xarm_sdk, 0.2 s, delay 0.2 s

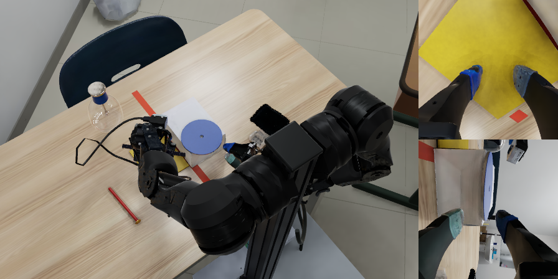R 252 -71 83, 93 35 -15, 14 5 99, 35. L 374 70 18, 18 -18 -97, -71 -70 0, 35. Camera -210 326 1150, 42 -31 -86, -59 -81 0
right.set_servo_cartesian([251.8, -70.5, 83.3, 98.5, 0.0, 110.6])
right.set_gripper_position(327)
left.set_servo_cartesian([374.0, 70.2, 18.3, -179.9, -14.8, -45.3])
left.set_gripper_position(324)

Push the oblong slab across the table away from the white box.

right.set_servo_cartesian([251.9, -70.6, 83.3, 98.5, 0.0, 110.5])
right.set_gripper_position(322)
left.set_servo_cartesian([365.7, 71.9, 10.4, -179.6, -14.4, -45.9])
left.set_gripper_position(315)
